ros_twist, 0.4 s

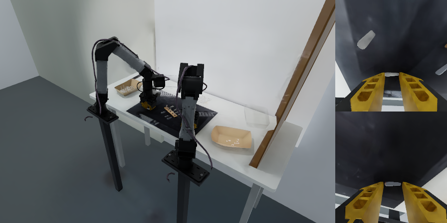R 229 -160 12, -2 -1 -100, 52 -85 0, 36. L 216 134 12, -1 1 -100, 18 -98 -1, 27. Camera -539 -682 777, 61 54 -58, 66 -75 -1

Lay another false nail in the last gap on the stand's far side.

right_twist: {linear: {x: -0.001, y: 0.001, z: 0.000}, angular: {x: 0.00, y: 0.00, z: 0.00}}
right_gripper: {position: 0.037}
left_twist: {linear: {x: 0.027, y: -0.025, z: 0.122}, angular: {x: -0.14, y: -0.12, z: -0.34}}
left_gripper: {position: 0.024}
